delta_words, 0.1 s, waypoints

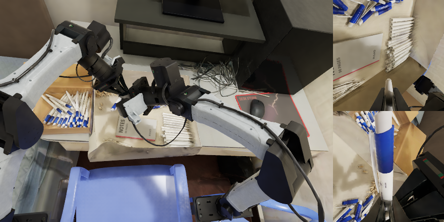R -43 541 334, -80 56 22, -41 -78 48, 9. L -40 565 369, 69 70 -19, 72 -68 13, 8. Camera 715, 16 87 47, 98 -18 0

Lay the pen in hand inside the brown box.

R right 2 up 4 away 2 cw 1 close 9 L left 4 up 7 near 3 tipaway 1 tipleft 1 close 8
